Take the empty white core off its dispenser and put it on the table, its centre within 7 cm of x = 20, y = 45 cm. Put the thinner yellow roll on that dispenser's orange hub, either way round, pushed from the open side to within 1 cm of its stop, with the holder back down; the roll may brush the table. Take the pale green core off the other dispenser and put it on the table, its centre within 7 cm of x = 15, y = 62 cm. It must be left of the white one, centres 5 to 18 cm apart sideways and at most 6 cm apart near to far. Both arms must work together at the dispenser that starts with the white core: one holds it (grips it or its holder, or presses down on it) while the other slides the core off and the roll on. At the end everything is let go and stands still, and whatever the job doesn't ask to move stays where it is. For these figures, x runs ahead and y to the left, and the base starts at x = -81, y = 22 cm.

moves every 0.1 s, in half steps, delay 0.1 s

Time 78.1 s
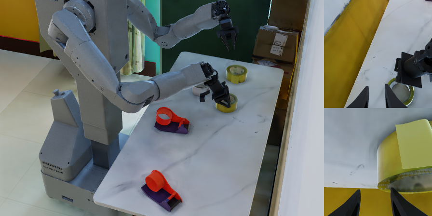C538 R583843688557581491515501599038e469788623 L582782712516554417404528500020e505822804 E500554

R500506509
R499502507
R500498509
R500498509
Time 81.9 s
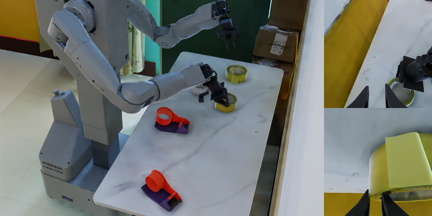C538 R580845692555583492515500599014e469789624 L582782712516554417404528500020e505822804 E500554

R484444488520524511490
R466456469521530513490
R448474462522530514490
R435486461523528516490 L475508489497502497540
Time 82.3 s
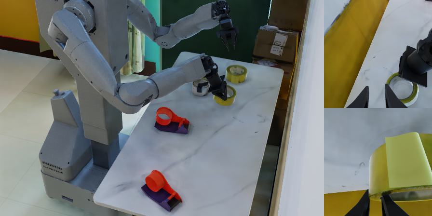C538 R575833688547588496533487593014e466789620 L582782712516554417404528500020e503823804 E500554

R432490460521526517490 L451518478495504494540
R435486461520526515490 L432530471494508492540
R437482462519526513490 L429536468494510492536
R439478462521526513490 L432532471494508492525
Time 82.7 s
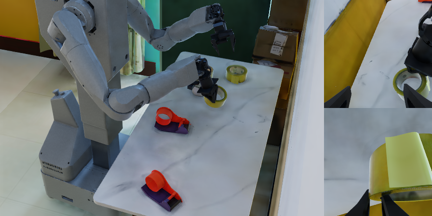C538 R562833683536593501549480585014e458791615 L574785708516550415405533501072e498827804 E500554

R438480460522526514490 L432530471494508492511
R437482458520528515490 L432530471496508491500
R436484459518528516490 L433532473496508491500
R435484463519526513490 L433530473494508492500
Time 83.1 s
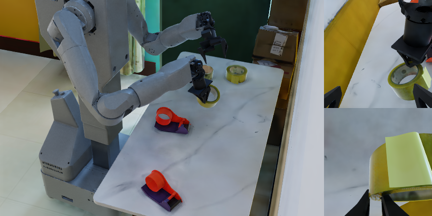C538 R549829675526596510568475569014e447791607 L560792702515546412408540505089e485833803 E500554

R435484463519526513490 L435532472495506494500
R436484461520526515490 L435534472495506494500e442516513
R436484459520526515490 L433534473494508492500e441512515
R436482461519526513490e436476459 L435534477496508491500
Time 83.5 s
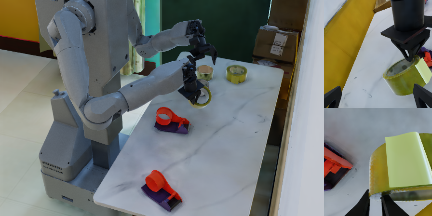C538 R538826670519596519580473554014e438791601 L549797697514542410411544507089e475837804 E500554

R434484460517526514490e433470458 L437536478497506493500
R437482458517526514490 L437536476495506494500
R440478459519526513490 L437536476495508494500
R438480460519526513490 L437538476497506493500
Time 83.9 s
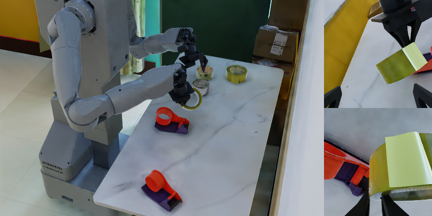C538 R524822663513594531592477533014e423788594 L536805692511538408414550510089e463840807 E500554

R435484461517524514490 L439538477497506493500
R432486460517524514490 L439538477495506494500
R435484461519526513490 L441540476495506494500
R436484459517526514490 L439538477495506494500
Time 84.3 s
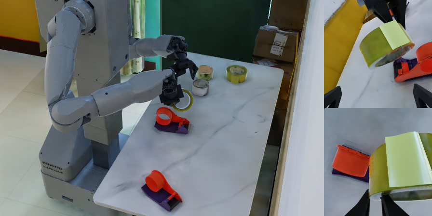C538 R511819657510590542598483514014e408783589 L525813687510534407417555511089e452841809 E500554

R436486459518526516490 L439538477495506494500
R438488464517524514490 L445536479498506495500
R446490467514520511490 L452530482498506496500
R455494474511516510490 L463522486498504496500
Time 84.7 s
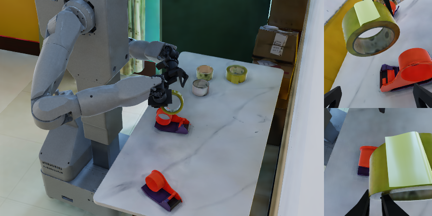C538 R501817651509586551600490498014e395778586 L515819682508532405420558513089e444841811 E500554

R476496485505510506490 L482512493
R486500489504508505490 L482512495499502498500
R489502494506508504490 L482510493497502497500
R489502494506508504490 L481512491
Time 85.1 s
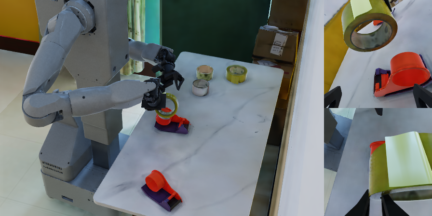C538 R496817648509583555599496491014e388774585 L510822681507530405421560513089e441841812 E500554

R489506490504508505490 L482512495
R492504493503508503490 L487508495499502498500
R493502494503506503490 L487504495
R492500493503506503490 L486506493
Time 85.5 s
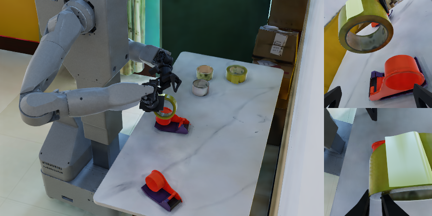C538 R494819648509582557599499486014e385773585 L507824679506529405422561513089e438840812 E500554

R492500493505506502490 L487508495499502498500
R497500493 L492504497
R499498494 L496502500
R501494497
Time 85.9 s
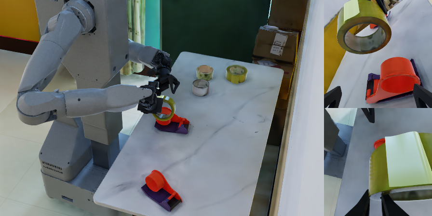C538 R492820647509581558599501483014e383772585 L506825679506529404423562514089e437840813 E500554

R502494499
R502494499
R501494497
R501494497
hold
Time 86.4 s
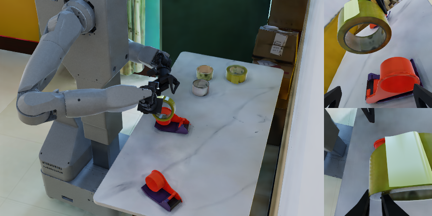C538 R492820647510580559599501483014e383773585 L505826679506529404423562514089e437840812 E500554

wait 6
R500516500 L491514484
R500536500 L480530470
R500550500 L474542461
R495548504499502503490 L478536466
R497534508 L489524476
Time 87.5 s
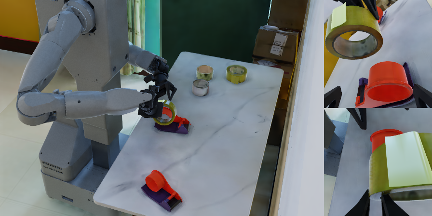C538 R493827645511581557598500482014e383774585 L501833672506529404423562514089e435841810 E500554

R498528505 L497518484
R501526502 L504514489
R503526501 L506514493
R500520504 L504508494
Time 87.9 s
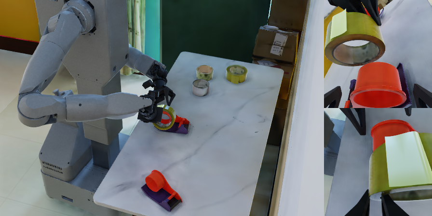C538 R493832645511581557598500481014e383776586 L501838670506529404423562514089e434841808 E500554

R498512505 L506506495
R498504505 L509506496
R500500504 L514506496
L514504496
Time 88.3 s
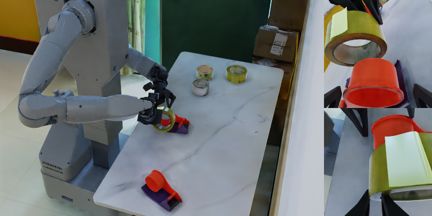C538 R492834646510581558598501481014e383776587 L501841670505529405423562514089e434841808 E500554

L514502496
L510498498
L505496498
L504492498
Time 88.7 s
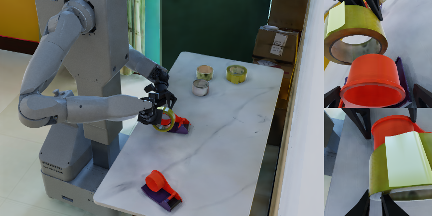C538 R492834646510581558598501481014e383777587 L502842669505529405423562515089e435841807 E500554

L504494498
L504494498
L504492500
L502492499
L500494500
L500496500
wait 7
L500498500502500499481
L500496500502500499481
L500498500502500499489
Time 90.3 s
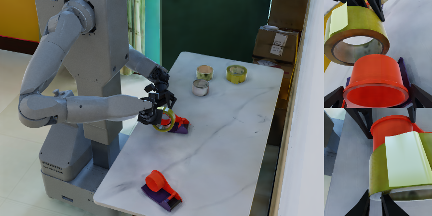C538 R492834646510581558598501481014e383777587 L503841669505529404423562514078e435842807 E500554

L501498502500498500492
L501498502500498500492
L500498500500500500492
hold
L502496499
L503490501501500508490
L506482499502500514490
L508480499505500520490
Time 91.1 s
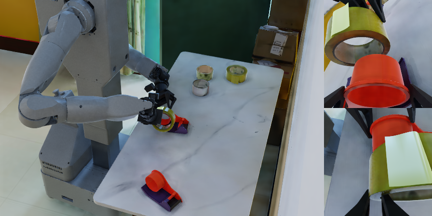C538 R492834646510581558598501481014e383777587 L503840669505529405421560514078e435842806 E500554

L510478498504500518490
L510478498504500518490
L510480498504500518490
L507486497503500512490
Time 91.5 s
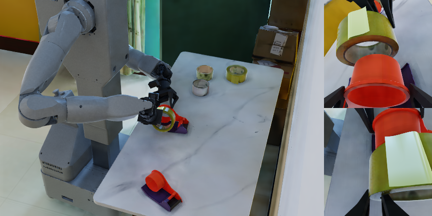C538 R492834646510581558598501481014e383777587 L505836669501532405413547516078e437843803 E500554

L504494498
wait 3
R501498506
R500498511
R501498517500496500490
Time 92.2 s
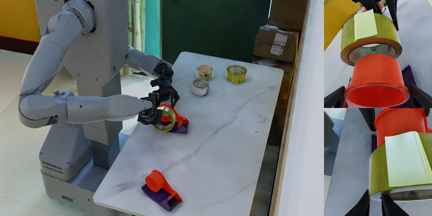C538 R493834646511581557598500481014e383777587 L505835668500533406412546516078e438843801 E500554

R499496513
R499498513
R501498513
R501498513
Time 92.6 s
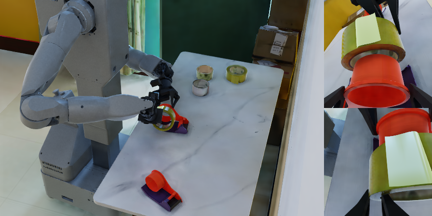C538 R493835649510581557598501483014e384778587 L505835668500533406412546516078e438843801 E500554

R502502510
R501508506
R501508502
R499508503503500501490
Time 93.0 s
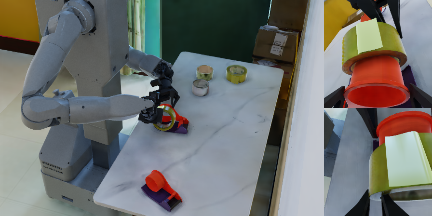C538 R493836650510581557599500483014e385779587 L505836668500533406412546516078e438843801 E500554

R502508504
R500508504504500500490
R502506505508502499490
R501508508512502497490 L498496501
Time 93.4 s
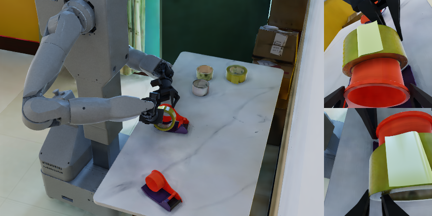C538 R493837651510580560599501483014e385780588 L505836668500533406413546516078e438843801 E500554

R500510511516500497490 L498496501
R500510511519500498490 L498496501
R501510513521500497490 L499496498
R501508513521500497490 L500496500
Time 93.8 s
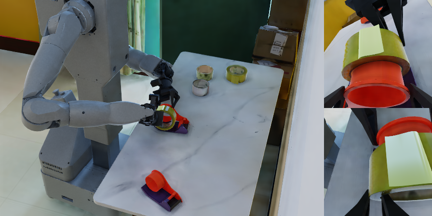C538 R494839654512570570599500484014e384783589 L506836668500533406413546516078e438843801 E500554

R501506513521502497490 L500496500
R502504514521502497490
R502500514516500497490
R502496514510500498490
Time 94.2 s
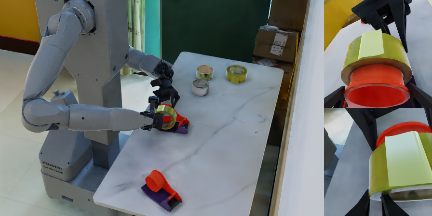C538 R494840656513561578599501483014e383785590 L506836668500533406413546516078e438843801 E500554

R503494512506500499490
R503494512
R503492516
R502494514
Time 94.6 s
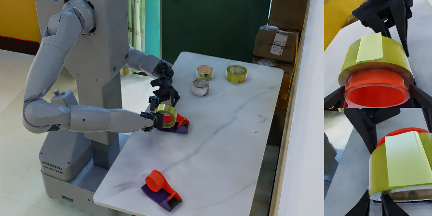C538 R495840658514558580599501483014e384786591 L506836668500533406412546516078e438843801 E500554

R500494515
R500496515
R500494515
R500494511 L500496500
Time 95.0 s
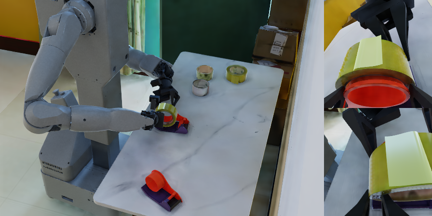C538 R495840660514558580598501483014e384787591 L506836669500533406413546516078e438843801 E500554

R501494508
R501494506
R499494507 L502496499
R499494507
R501494506
R501494506
R501494506
R500494504
R500494504
R500494504
R500494504
R499494503500500500515
R499494503500500500515
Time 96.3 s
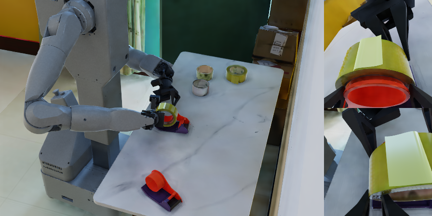C538 R495840660514559580598500482015e384787591 L506836669501533406412546516078e438843801 E500554

R499494503502500499513
L497496499
L496496500
L496496500
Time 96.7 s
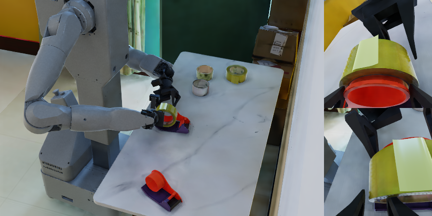C538 R495839661514558580599500483027e384787591 L507836669501533406412546515078e438843801 E500554

L496496500
R499498494 L497496499
R500498489 L497496499
R497494473 L496496500
R492492458 L497498499
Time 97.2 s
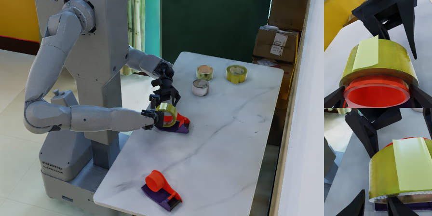C538 R495839661514557581599500483027e384787591 L506836669501533406412546515078e438843801 E500554

R493468450 L496502500499500494490
R491448445495500502500 L497506503499500487490
R493464459493500503500 L502504504498500490490
R497458464494502501500 L502504505499498492490
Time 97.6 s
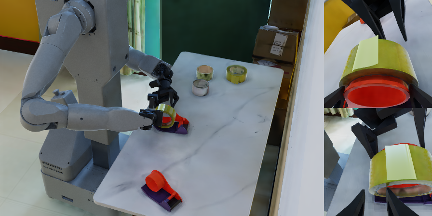C538 R494833655513555582599500484027e382783589 L505837668501533406415549516078e438843802 E500554

R495446465 L502504505499498492490
R492438468 L502504504498498490490
R494466468493500503500 L502508505497498488490
R501488478494502501500 L500508504496498486490
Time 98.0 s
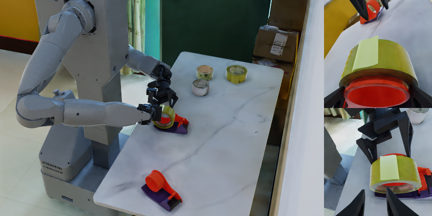C538 R493821650514556582599500484027e380777587 L504838668503532405418555516078e437842804 E500554

R499504487 L502504504498498490490
R494508492 L504500505
R494506492 L508496503499498498514
R498504490 L508496503499498498513
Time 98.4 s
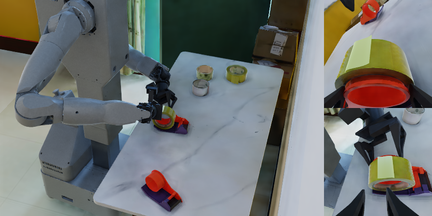C538 R494821650514556581599499483027e380776587 L503839668504531405420558515079e436842805 E500554

R499502492 L506496504499498498510
R499500494 L506496504
R500498496 L506498504
R500498496 L503496501
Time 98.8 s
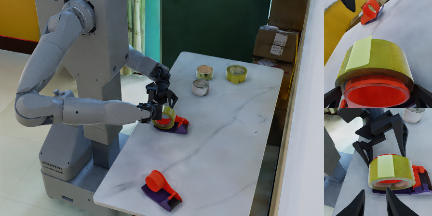C538 R494821650514557581599499483027e380775587 L503839668504530405420558515088e436842806 E500554

L503496501
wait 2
L504490518
L507482534
L509466544
L504454538
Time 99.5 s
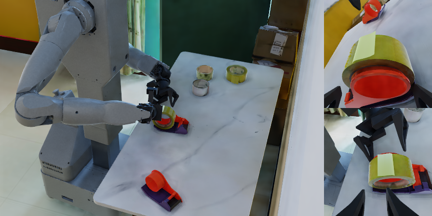C538 R493822649514557581599499483027e380775587 L505838673505530405420558514088e436841808 E500554

L502462523
L501468517
L500470515
L502472514
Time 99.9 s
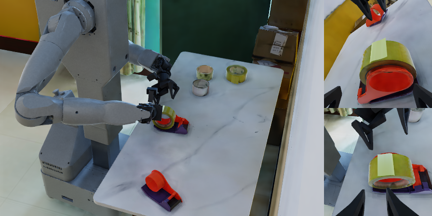C538 R493822649514557581599499483027e380775587 L505830678505530405420558515088e436840812 E500554

L500472511
L500478509
L501482508
L503484507
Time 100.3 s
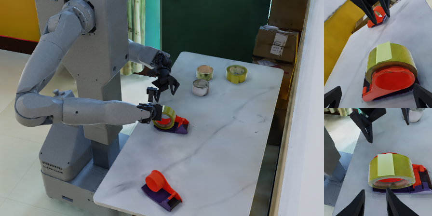C538 R493822649514557581599499483027e380775587 L505826679505530405420559514088e437840813 E500554

L501484508
L501482508
L502486505
L502492504
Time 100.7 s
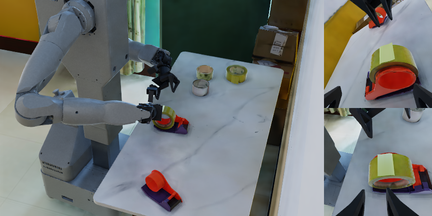C538 R493822649514557581599499483027e380775587 L505824681505530405420559514088e437840813 E500554

L501496502
L501496502
L501496502
L500496500
L502496499
L502496499
